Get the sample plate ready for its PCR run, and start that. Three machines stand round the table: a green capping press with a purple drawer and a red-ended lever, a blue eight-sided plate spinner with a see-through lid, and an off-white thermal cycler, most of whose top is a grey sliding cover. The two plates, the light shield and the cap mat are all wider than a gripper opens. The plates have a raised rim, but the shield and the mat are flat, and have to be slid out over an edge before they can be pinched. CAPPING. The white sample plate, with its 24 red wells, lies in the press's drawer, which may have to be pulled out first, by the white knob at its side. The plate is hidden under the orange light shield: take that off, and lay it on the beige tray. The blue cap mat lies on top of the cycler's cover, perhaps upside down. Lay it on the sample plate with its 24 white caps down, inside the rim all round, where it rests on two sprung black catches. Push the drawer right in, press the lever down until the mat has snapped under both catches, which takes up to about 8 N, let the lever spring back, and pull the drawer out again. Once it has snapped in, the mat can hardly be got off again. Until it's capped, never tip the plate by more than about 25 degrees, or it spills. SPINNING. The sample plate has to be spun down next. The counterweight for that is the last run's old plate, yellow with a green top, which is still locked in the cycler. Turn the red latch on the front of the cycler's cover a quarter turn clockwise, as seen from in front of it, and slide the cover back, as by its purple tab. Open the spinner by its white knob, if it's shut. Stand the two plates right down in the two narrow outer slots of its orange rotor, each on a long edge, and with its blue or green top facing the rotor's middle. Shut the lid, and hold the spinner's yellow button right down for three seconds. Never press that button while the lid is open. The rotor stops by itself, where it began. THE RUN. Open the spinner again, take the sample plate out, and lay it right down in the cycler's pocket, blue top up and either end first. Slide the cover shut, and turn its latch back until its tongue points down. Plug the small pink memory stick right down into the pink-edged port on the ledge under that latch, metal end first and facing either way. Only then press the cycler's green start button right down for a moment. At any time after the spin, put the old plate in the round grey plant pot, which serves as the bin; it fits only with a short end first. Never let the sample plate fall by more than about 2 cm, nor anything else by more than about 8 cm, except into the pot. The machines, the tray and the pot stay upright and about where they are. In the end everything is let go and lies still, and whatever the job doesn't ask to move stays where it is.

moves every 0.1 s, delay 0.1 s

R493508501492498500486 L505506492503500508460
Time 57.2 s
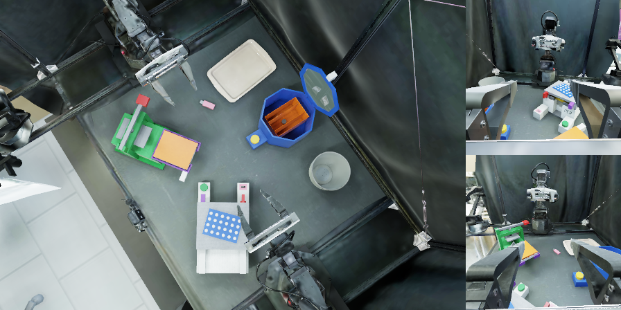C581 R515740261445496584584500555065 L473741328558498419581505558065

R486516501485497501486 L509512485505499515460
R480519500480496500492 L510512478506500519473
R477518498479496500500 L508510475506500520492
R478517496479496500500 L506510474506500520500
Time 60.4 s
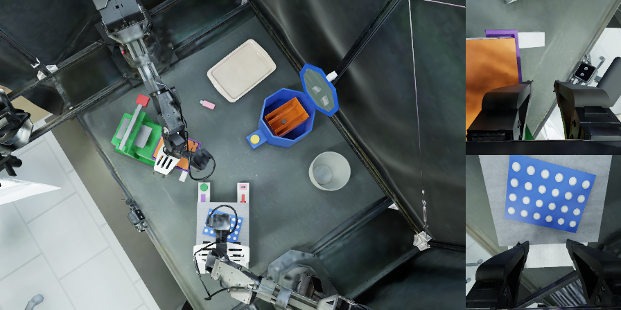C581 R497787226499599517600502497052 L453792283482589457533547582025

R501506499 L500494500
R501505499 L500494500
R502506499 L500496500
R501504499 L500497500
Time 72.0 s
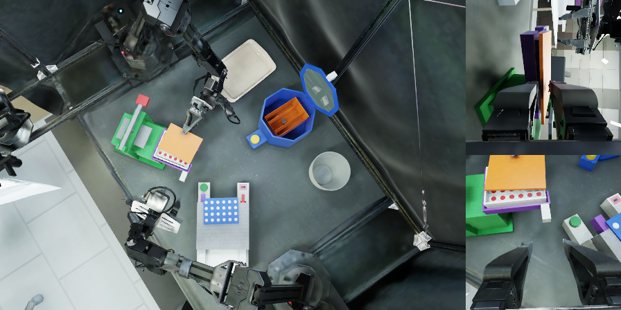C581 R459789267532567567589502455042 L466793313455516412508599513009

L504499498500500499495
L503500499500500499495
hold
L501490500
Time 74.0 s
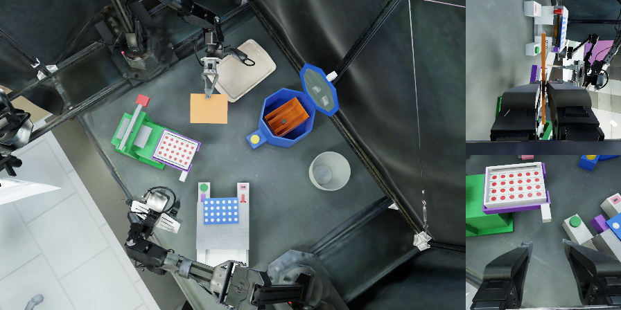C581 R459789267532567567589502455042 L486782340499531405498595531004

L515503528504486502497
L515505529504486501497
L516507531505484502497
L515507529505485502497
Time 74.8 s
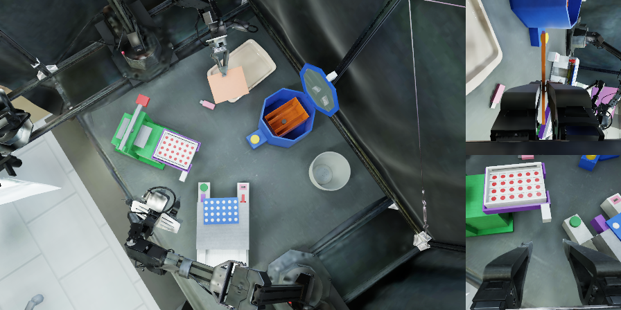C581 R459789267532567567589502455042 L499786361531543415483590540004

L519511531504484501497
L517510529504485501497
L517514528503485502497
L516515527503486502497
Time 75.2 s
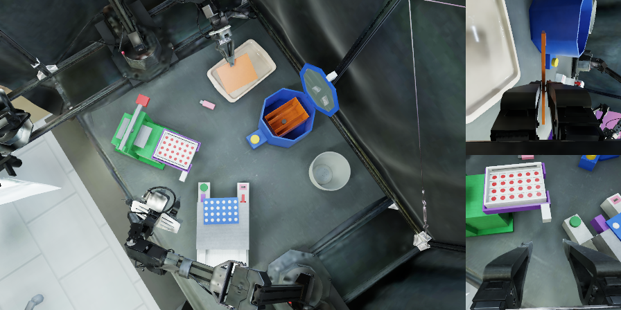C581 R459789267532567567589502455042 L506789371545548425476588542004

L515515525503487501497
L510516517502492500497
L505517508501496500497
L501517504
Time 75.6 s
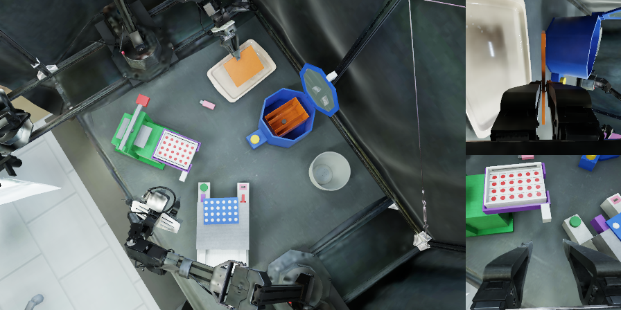C581 R459789267532567567589502455042 L510795378553551432470586542004

L500515503
L499512502
L498511502
L497510501
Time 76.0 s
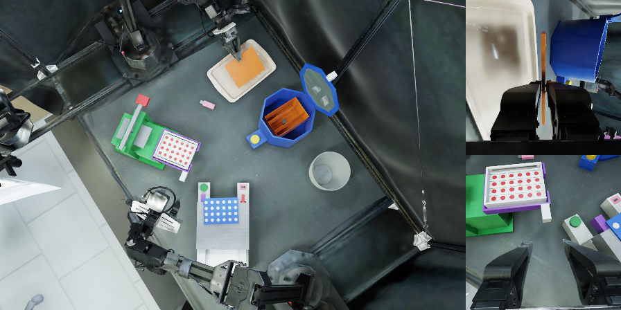C581 R459789267532567567589502455042 L511799379553551433470586542004

L497510501499498501497
L497511501
L497508501
L497504501
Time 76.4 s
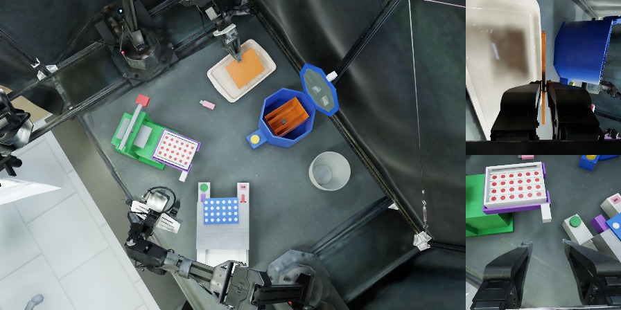C581 R459789267532567567589502455042 L512802379554552433470586542004

L497503501
L497502500
L497502500
L497502500
L497501500
L498501500
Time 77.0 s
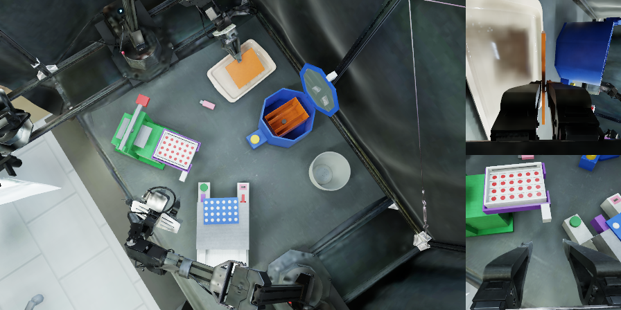C581 R459789267532567567589502455042 L511803379554552434469586541004

hold
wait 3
L499506500
L498513499500499500497
L499514500
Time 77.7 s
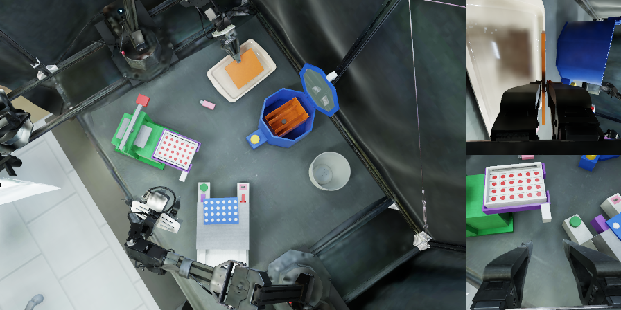C581 R459789267532567567589502455042 L511804379554551434469586541004

L499512500
L500506500
L499503500
L500501500500500500519
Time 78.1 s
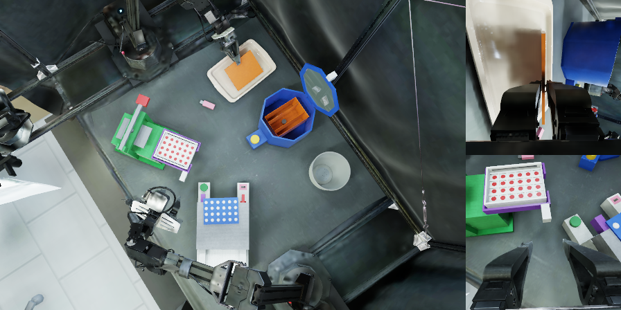C581 R459789267532567567589502455042 L511808379555551434469586541004

L500501500500500500519
L500501500500500500514
hold
hold
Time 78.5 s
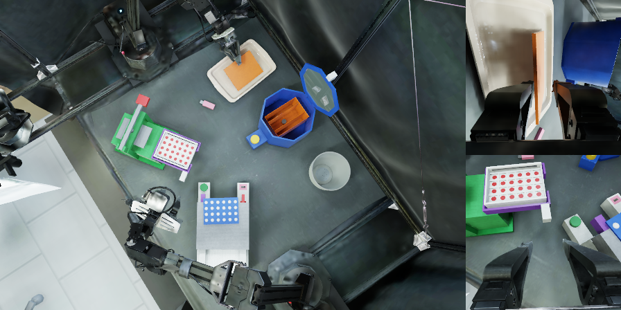C581 R459789267532567567589502455042 L511808379555551434469586541022

hold
hold
L497506502506500505500
L496511505511500509500
L495511507513500510500
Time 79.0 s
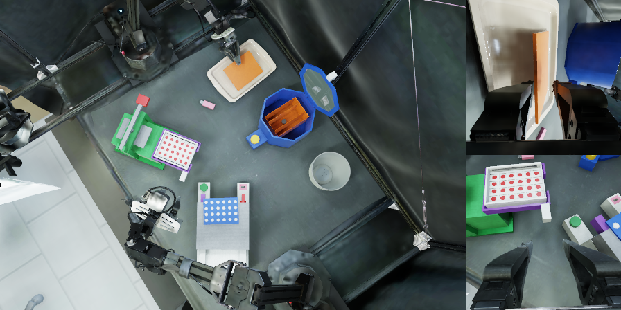C581 R459789267532567567589502455042 L510810380553556436465583543022

L495508506512501508500
L496503508509501505500
L496499510506501502500
L496492511504501500500
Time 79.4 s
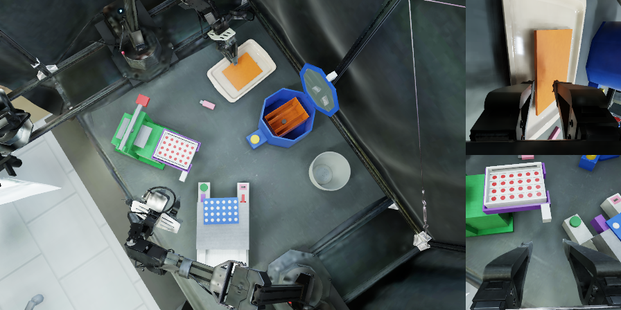C581 R459789267532567567589502455042 L507813382547568443456574551022

L496487513
L495473512
L493461509500501498500
L494457489498504497500
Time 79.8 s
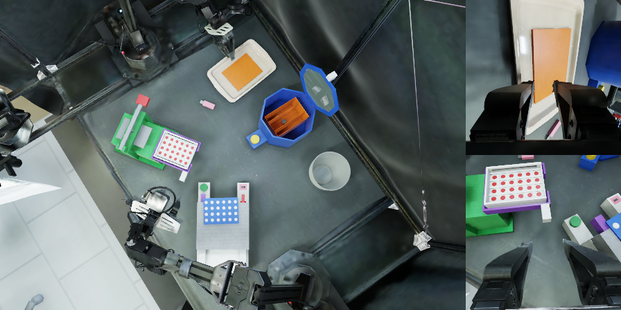C581 R459789267532567567589502455042 L504808386545569444455572553022

L496458471496506496500
L498465460496507496500
L498472458495507496500
L499476460495506497500
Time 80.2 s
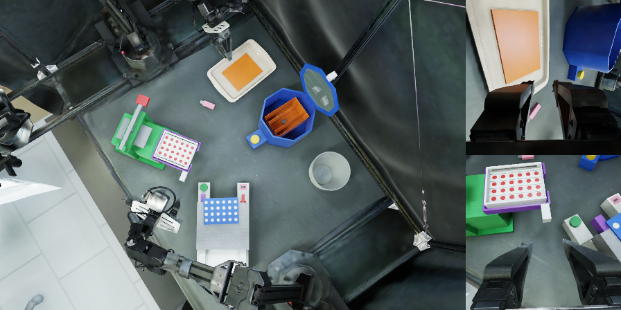C581 R459789267532567567589502455042 L502795377545565438461576552022

L499483472496504498500
L499484471496504498500
L499482467496504498500
L498480461495505497500
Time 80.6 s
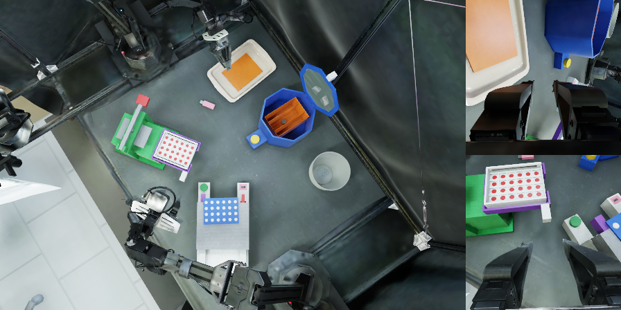C581 R459789267532567567589502455042 L501789366543560432466580550022

L499485471496504497500
L499486471496504498500
L500485467495504498500
L499483460494505497500
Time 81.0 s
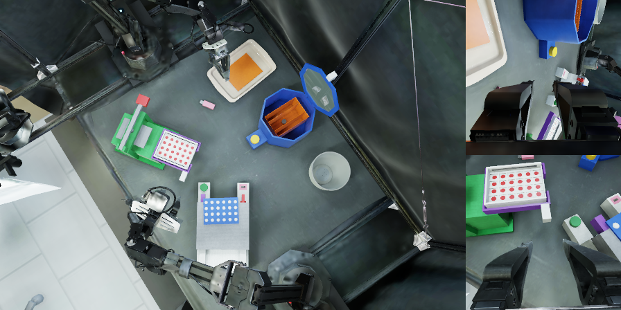C581 R459789267532567567589502455042 L500784355540555427470583547022

L499486470496504498500
L501487470496504497500
L502486465495504497500
L501485458494505496500
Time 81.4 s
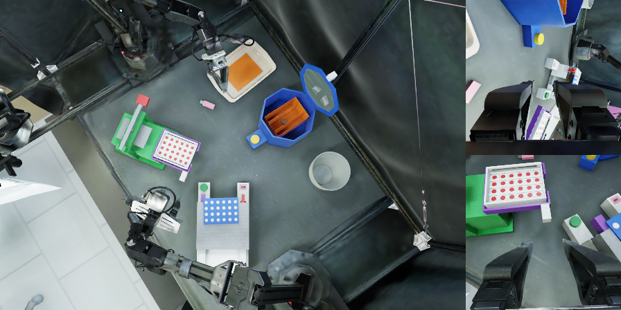C581 R459789267532567567589502455042 L498781344537551422474586544022

L502488468496504497500
L503490469496504497500
L504491464495504496500
L502491456494506496500
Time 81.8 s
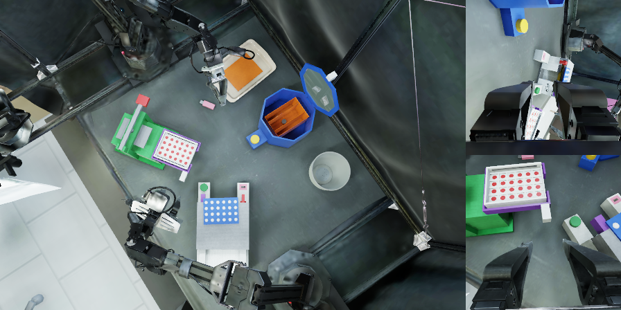C581 R459789267532567567589502455042 L497779333534545418478589540022

L502492466495505497500
L503494467495504497500
L503495463494504496500
L502496455493506496500
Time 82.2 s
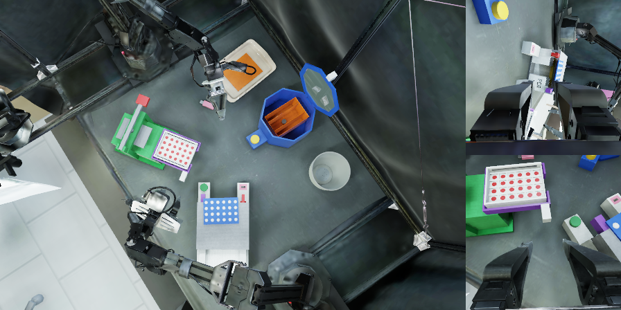C581 R459789267532567567589502455042 L497778321530540413483592536022

L501495465495505497500
L501497466495504497500
L502499462494505496500
L500501455493506497500
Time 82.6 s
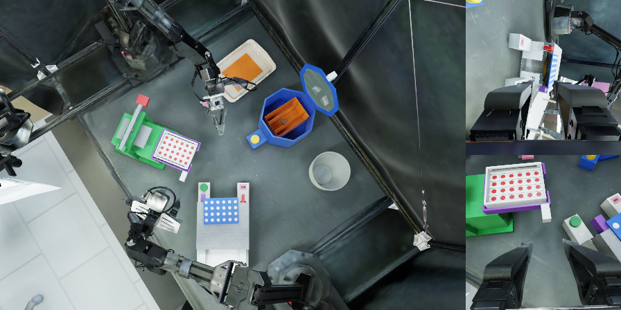C581 R459789267532567567589502455042 L496780309526534410487594532022

L499498465494505498500
L500499465494504497500
L501501461494505496500
L499503455493506496500
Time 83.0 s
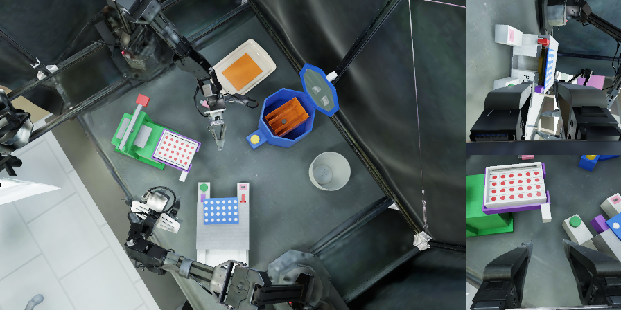C581 R459789267532567567589502455042 L496782298522528407491596527022

L498500465494505497500
L498500466494505497500
L499502462494505497500
L497503459493506496500
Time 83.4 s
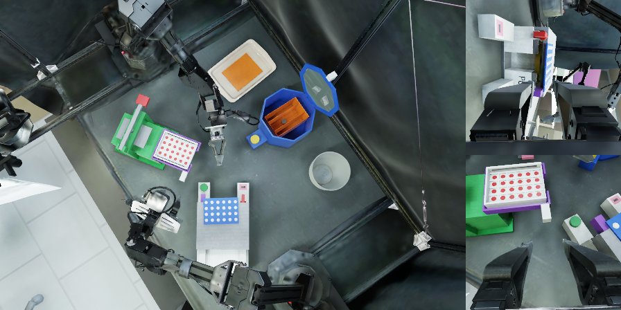C581 R459789267532567567589502455042 L495786287518523404494597522022

L497500465494505496500
L500497470495504497500
L501495473496503498500
L500495476497502498500
